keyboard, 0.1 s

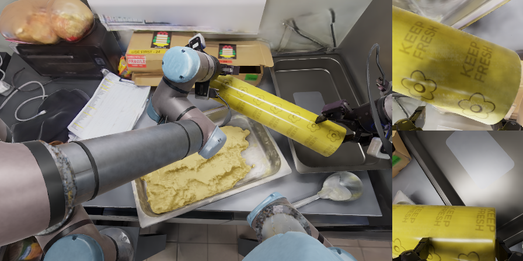R 376 557 265, -28 94 18, 78 33 -53, 88. L 71 557 505, 39 71 59, -92 23 32, 87. Camera 769, -2 90 44, 100 3 0

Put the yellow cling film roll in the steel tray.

R> x1 L> x1
